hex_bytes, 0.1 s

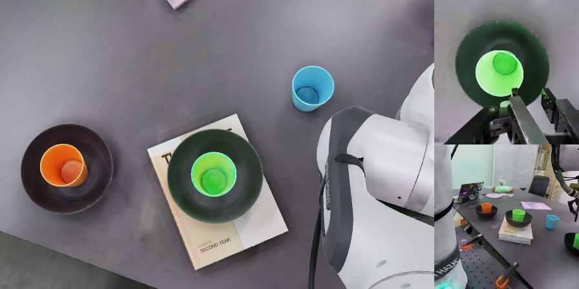R 309 891 178, 13 99 -3, -97 14 19, 31. Camera 1061, 0 98 22, 100 0 0

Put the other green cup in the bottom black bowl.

7FA8027FE800800800A66
